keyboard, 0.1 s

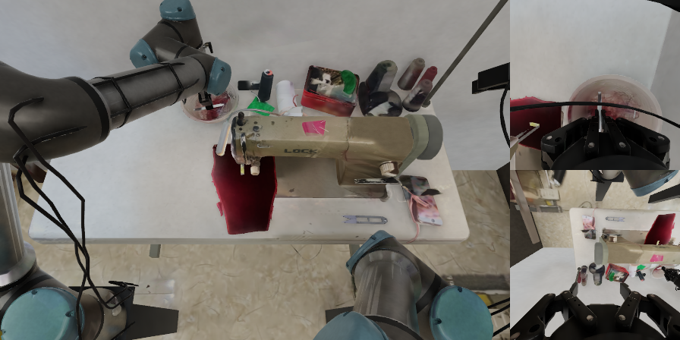R 440 446 375, -3 89 45, -100 -2 -1, 88. L -132 806 603, 14 98 -14, -15 16 98, 7. Camera 853, 1 90 43, 100 -1 0

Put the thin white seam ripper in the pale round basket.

L> x5
